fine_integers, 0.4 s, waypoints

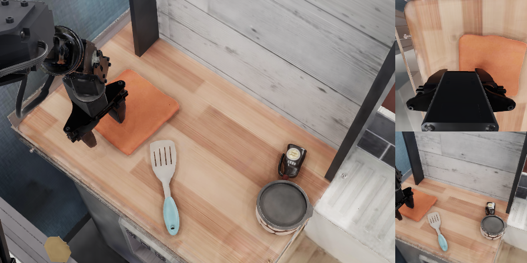R 242 159 30, 2 1 -100, 100 -8 2, 41. Camera 41 -163 669, 38 29 -88, 62 -79 0
24160,15863,2958,23025,21270,272,4134

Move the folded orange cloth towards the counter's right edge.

24051,15756,1424,23078,21275,42,0
